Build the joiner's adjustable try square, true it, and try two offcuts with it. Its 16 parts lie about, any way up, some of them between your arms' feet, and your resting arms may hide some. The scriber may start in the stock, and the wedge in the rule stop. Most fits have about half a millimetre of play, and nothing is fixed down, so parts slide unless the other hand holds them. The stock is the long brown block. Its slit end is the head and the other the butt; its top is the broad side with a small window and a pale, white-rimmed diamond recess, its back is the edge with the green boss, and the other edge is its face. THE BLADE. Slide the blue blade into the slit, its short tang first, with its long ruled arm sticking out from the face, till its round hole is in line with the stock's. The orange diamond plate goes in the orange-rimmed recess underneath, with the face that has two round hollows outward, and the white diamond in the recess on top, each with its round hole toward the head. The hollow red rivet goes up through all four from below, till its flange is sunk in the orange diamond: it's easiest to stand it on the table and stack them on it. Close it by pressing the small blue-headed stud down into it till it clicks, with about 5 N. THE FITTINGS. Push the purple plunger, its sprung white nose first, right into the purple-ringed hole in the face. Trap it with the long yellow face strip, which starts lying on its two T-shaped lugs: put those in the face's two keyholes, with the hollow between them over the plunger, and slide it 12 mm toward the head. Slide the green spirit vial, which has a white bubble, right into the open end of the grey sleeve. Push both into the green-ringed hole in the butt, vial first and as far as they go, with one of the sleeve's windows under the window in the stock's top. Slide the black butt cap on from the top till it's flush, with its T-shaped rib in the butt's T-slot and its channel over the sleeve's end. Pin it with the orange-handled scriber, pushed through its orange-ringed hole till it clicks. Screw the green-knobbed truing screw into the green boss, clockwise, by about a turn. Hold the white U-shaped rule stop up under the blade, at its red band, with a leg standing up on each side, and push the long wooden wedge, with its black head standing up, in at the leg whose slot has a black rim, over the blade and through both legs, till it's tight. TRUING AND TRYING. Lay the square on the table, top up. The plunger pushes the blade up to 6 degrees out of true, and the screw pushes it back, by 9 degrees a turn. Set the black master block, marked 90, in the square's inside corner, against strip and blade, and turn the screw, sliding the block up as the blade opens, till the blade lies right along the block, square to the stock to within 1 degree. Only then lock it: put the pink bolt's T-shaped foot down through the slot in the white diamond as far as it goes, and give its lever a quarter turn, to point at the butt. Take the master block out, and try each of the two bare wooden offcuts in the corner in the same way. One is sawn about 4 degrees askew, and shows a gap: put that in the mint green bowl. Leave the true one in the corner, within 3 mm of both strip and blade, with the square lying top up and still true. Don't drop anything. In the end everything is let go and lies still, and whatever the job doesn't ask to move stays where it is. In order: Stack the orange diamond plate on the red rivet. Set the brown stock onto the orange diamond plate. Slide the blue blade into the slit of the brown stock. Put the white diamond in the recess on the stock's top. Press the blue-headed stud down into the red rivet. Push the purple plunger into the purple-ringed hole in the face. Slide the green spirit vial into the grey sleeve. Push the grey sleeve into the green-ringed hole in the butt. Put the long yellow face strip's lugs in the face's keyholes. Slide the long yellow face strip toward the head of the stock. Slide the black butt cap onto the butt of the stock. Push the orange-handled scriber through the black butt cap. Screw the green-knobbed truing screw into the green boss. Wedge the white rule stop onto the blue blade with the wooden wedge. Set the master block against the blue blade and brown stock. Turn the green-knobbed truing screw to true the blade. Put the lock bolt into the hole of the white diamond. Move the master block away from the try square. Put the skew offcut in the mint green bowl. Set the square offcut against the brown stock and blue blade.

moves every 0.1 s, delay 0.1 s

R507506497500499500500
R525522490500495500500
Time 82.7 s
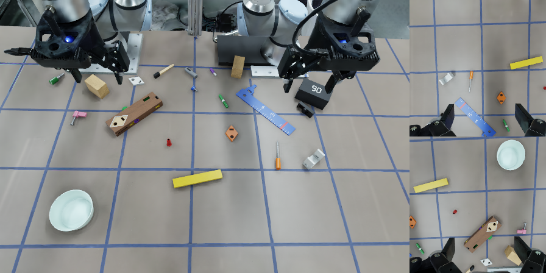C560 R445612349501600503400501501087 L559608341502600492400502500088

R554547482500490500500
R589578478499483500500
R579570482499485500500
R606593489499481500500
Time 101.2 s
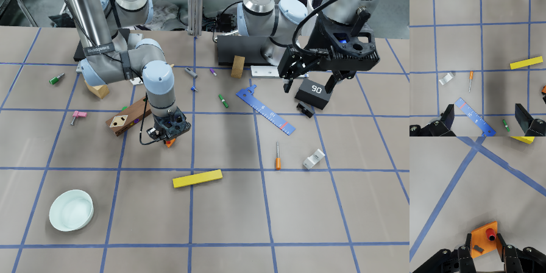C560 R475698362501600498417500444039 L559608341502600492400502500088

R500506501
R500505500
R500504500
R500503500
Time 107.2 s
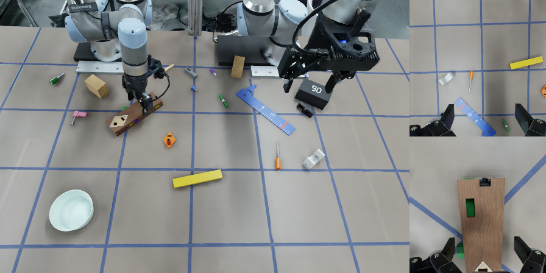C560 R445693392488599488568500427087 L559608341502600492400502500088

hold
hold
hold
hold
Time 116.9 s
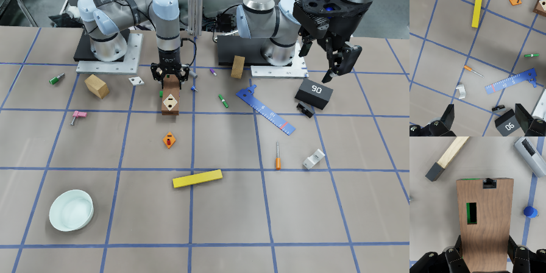C560 R475691415500598482600500501063 L567608358502600496462504592088

hold
hold
hold
L500504500500501500500
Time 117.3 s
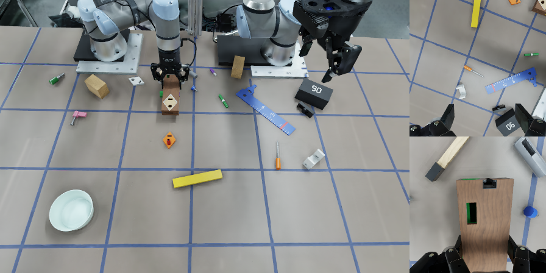C560 R475691415500598482600500501063 L567608358502600496463504593088

L501513499500504500500
L502527499501509500500
L504544499501515500500
L505562501501521499500
L506580504501526499500
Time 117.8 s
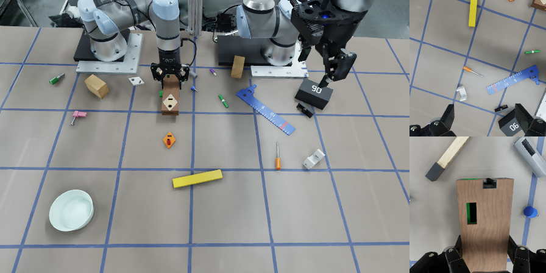C560 R475691415500598482600500501063 L567615358501600497471504596088

L506594510501531499500
L506606517502536499500
L505613527502539499500
L504617537502541500500
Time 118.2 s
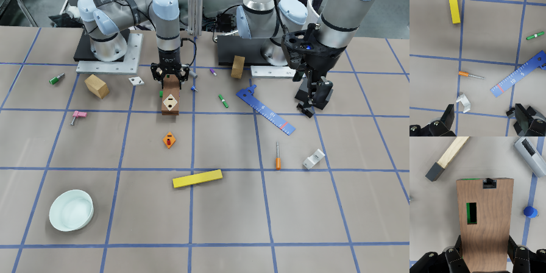C560 R475691415500598482600500501063 L569635359501600497493503600088

L503618547502543500500
L501616556502543500500
L499609563502542500500
L497601568502541500500
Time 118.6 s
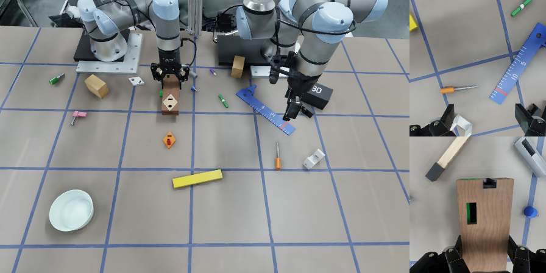C560 R475691415500598482600500501063 L570663369501600498529501596088

L496590569502538500500
L495577567502534500500
L495564562501530500500
L495549553501524500500
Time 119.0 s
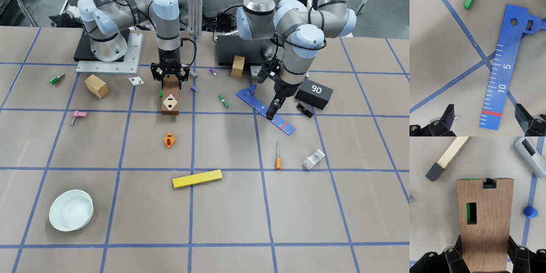C560 R475691415500598482600500501063 L569686385500600500558500582087

L496535540501518500500
L497522526501511500500
L498512515500506500500
L499506508500503500500
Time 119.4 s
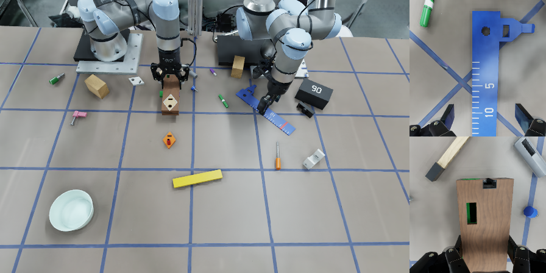C560 R475691415500598482600500501063 L568695396500600500570500571087

L500503504
L500501502
hold
hold
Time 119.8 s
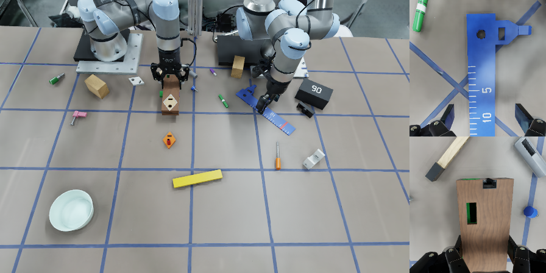C560 R475691415500598482600500501063 L568696397500600500572500570087

hold
hold
L500502499500500500470
L500504499500500500470
L500505498500500500470
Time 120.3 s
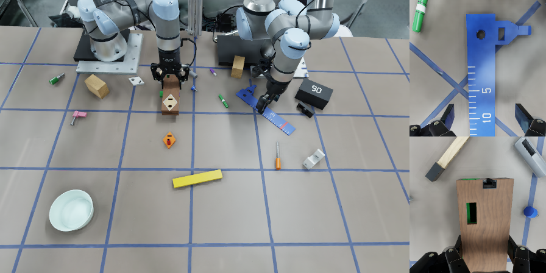C560 R475691415500598482600500501063 L568696397500600500572500570087

L499506499
L499507499500500500487
L499506499
L499506499
